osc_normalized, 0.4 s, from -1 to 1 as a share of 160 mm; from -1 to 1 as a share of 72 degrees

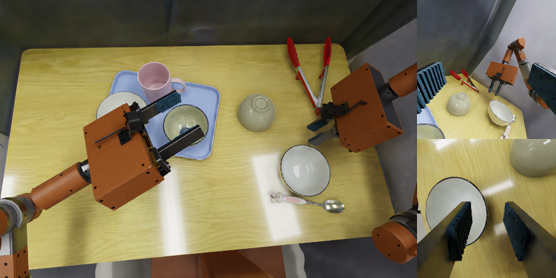R 370 -199 114, -15 40 -90, 94 -23 -26, 33. L 365 110 266, 44 -88 16, -84 -34 43, 88. Camera 207 105 629, 30 -9 -95, -8 -99 7

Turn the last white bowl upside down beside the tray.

[-0.043, -0.002, -0.139, 0.000, -0.001, 0.000, 0.27, -0.005, -0.003, 0.006, -0.004, 0.002, -0.002, -1.00]
